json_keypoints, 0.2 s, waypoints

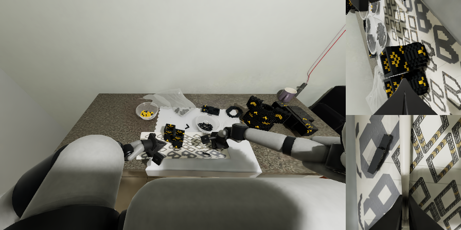R 440 -182 19, -1 14 -99, 99 11 1, 7. L 409 111 114, 41 -74 -53, -38 39 -84, 0. Base. Camera 66 61 676, 70 1 -71, 0 -100 -1
{"right": {"points": [440.6, -198.6, 138.3, 426.1, -183.7, 19.3, 453.2, -180.6, 19.5]}, "left": {"points": [359.4, 199.5, 178.3, 405.4, 115.0, 105.7, 413.1, 107.2, 122.5]}, "base": [0.0, 0.0, 0.000]}

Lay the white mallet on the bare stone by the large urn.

{"right": {"points": [441.4, -195.6, 156.2, 432.5, -179.3, 37.3, 452.3, -177.0, 37.8]}, "left": {"points": [359.3, 199.5, 178.1, 405.3, 115.2, 105.5, 413.0, 107.4, 122.2]}}
